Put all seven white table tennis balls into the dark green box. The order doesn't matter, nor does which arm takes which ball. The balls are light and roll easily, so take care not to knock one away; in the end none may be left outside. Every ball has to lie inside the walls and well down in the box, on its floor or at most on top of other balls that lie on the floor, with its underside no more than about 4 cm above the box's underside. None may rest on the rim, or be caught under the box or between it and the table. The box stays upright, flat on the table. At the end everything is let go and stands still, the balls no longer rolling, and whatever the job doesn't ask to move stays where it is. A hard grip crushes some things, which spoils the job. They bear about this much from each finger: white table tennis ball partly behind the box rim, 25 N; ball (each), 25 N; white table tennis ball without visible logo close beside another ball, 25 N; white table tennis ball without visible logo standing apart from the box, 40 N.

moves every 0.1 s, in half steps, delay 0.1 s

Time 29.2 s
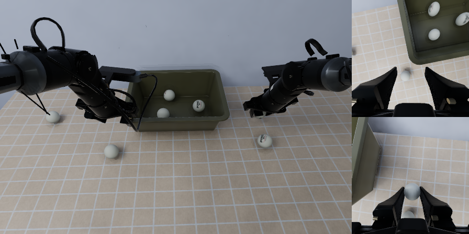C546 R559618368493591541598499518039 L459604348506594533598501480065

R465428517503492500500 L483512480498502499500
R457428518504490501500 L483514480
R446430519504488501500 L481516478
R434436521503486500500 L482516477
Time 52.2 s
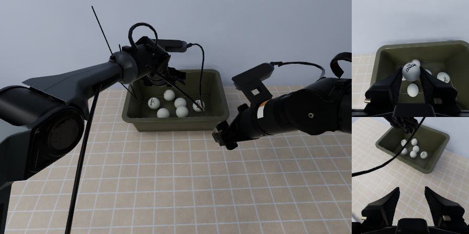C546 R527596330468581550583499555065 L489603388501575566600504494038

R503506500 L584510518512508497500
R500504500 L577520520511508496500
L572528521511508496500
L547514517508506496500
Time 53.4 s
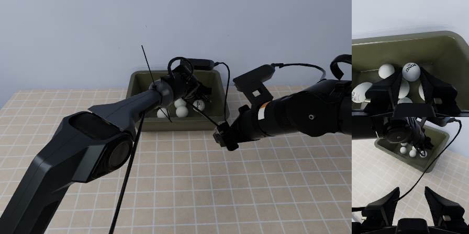C546 R527596330468581550584499555065 L508619395508571570599501487038

L508498513
L508496513
L505496514
L504496511
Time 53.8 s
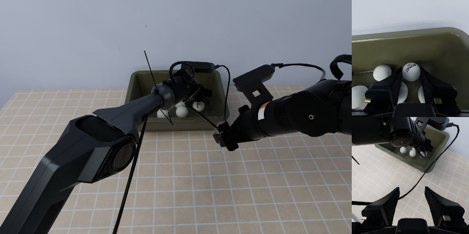C546 R528596330469581550584499555065 L509622396509570570599501487038

L504494508
L504492505
L502492504
L500492503
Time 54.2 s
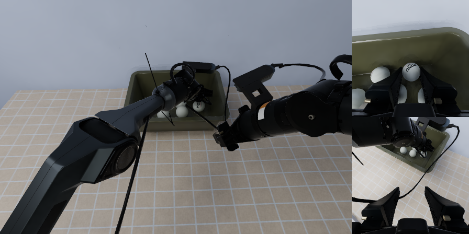C546 R528596330469581550584499555065 L509622397509570571599501486038

L502490501
L502490501
L499492502
L499494502
L497496500
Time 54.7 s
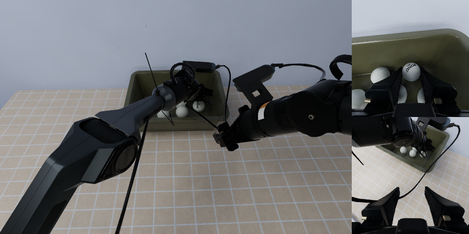C546 R528596330469581550584499555065 L509622397509570571599501487038

L499496502
hold
hold
hold
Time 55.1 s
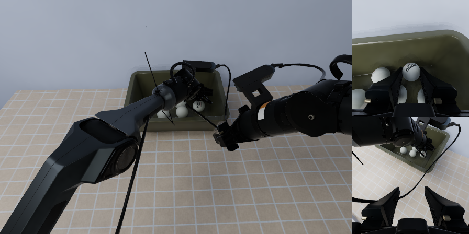C546 R528596330469581550584499555065 L509621397509570571599501487038

hold
L500488493500500500527
L500478487500500500527
L491454471498502499517
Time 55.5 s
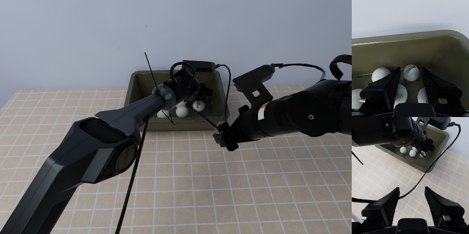C546 R528596330469581550584499555065 L508621397508570571599502487063

L488432459497504500500
L483422450497508500500
L479422444496510499500
L470438440493514500500
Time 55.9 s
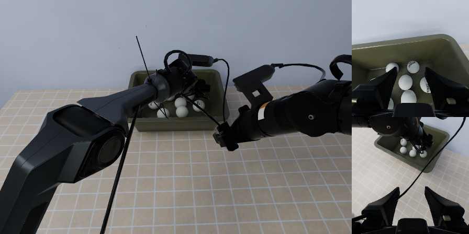C546 R528596330469581550584499555065 L505610389508572569599504485065

L465450439490514500500
L457460441490516500500
L451466441490516500500
L451470439491516498500
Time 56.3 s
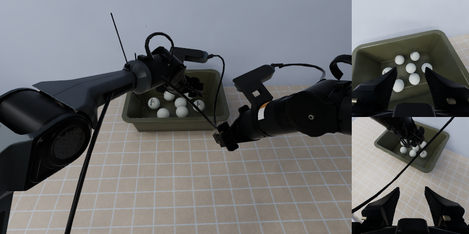C546 R528596330469581550584499555065 L498603379512577563597504476065

L452470437493516500500
L454472434494516498500
L456474432495516496500
L457476431495514496500
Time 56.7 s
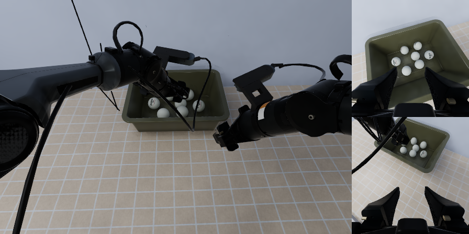C546 R528596330469581550584499555065 L489599368517580557594504467065

L458478432498512496500
L463482435498510496500
L469486442501508496500
L476488452501506496500
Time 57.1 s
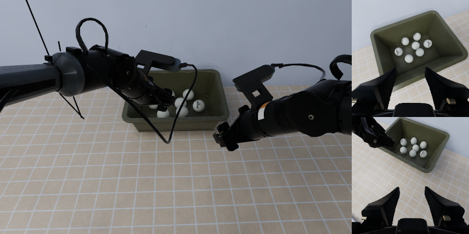C546 R528596330469581550584499555065 L483596357521582554592503461065

L484492471
L488492476
L488494479
L487496478501502496500
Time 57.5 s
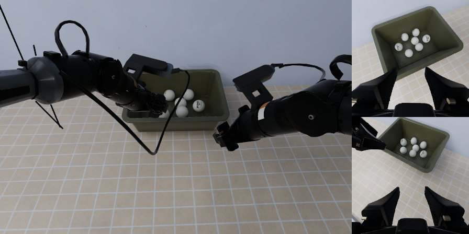C546 R528596330469581550584499555065 L480595352522582553591502459065

L490496480
L490496483
L492494484
L492496484
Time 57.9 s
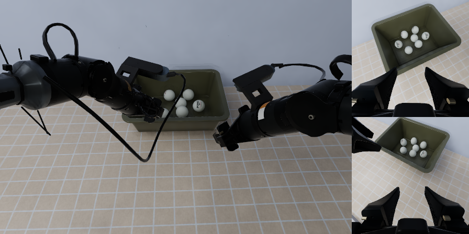C546 R528596330469581550584499555065 L479595348523582552590502457065

L492496484
L494496491
L498496496
hold
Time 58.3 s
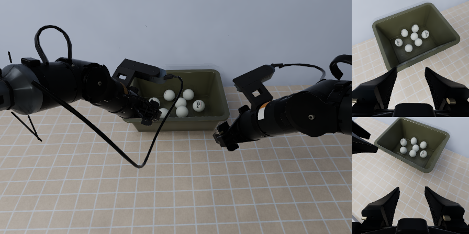C546 R528596330469581550584499555065 L478595347523582552591502458065

hold
hold
hold
hold
hold
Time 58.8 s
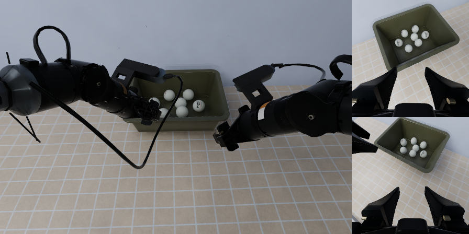C546 R528596330469581550584499555065 L478595347524581553591501458065

hold
hold
hold
hold
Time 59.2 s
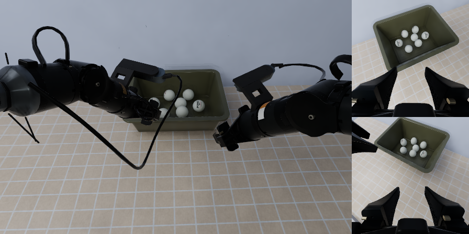C546 R528596330469581550584499555065 L478594347524581553591501458065

hold
hold
hold
hold
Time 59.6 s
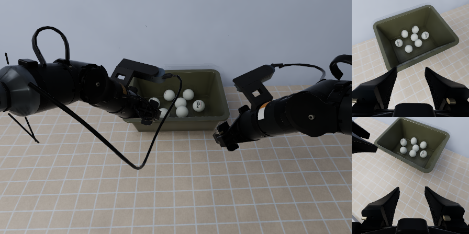C546 R528596330469581550584499555065 L478594347524581553591501458065

done
